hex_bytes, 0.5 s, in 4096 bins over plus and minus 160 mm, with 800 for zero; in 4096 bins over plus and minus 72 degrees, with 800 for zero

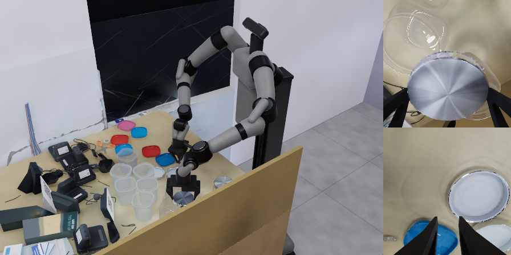R -62 1237 1530, 0 100 2, -43 2 -90, 23. L -32 1136 1168, 0 100 0, 100 0 -2, 84. Camera 1302, 0 56 83, 100 0 0

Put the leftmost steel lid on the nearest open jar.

80480F86F7FC8007FCBAF82A7BA80E8018007FE2F0
